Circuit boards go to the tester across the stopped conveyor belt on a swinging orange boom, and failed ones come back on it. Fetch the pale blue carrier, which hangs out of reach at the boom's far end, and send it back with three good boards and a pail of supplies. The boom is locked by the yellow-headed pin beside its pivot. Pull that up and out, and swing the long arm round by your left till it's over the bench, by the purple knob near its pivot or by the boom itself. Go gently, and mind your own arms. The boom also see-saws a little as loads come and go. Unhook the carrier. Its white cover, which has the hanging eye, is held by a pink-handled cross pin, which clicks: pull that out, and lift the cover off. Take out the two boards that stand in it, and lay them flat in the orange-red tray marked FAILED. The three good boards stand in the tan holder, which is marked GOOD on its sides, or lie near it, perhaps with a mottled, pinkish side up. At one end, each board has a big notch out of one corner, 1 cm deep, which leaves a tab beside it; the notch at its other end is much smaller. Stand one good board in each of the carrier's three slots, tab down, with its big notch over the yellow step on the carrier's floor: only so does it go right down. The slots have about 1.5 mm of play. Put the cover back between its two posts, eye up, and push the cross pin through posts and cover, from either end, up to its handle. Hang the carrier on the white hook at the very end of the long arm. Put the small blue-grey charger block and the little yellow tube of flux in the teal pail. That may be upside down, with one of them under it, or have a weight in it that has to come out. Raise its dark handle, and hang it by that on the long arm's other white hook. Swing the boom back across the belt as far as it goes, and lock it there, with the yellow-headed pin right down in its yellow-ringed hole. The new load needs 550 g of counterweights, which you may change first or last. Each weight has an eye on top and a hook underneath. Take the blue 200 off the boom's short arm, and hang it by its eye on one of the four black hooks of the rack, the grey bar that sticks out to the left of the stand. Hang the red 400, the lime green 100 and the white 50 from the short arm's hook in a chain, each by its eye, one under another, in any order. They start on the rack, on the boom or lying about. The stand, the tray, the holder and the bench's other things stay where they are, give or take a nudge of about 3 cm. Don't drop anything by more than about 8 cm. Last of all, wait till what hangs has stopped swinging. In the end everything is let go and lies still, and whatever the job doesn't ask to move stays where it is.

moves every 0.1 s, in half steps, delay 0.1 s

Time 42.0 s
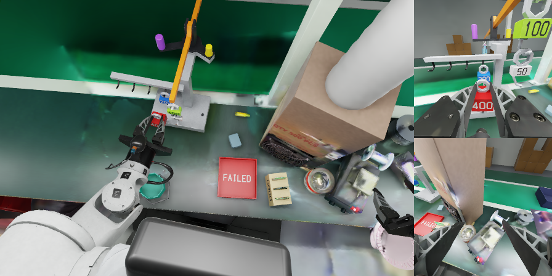C574 R610665268486557581598498518082e555648172 L465687321525522594597502474027e409639200

L569502429498512498490
L543486476500508498490
L522476512
L506474521
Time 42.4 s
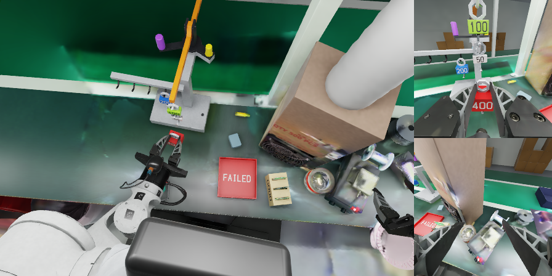C574 R610665268486557581598498518082e555648172 L479689308533525591594501465027e410636195

L504482511
L503490504
L503490504
L503490504
L503490504
L502492502
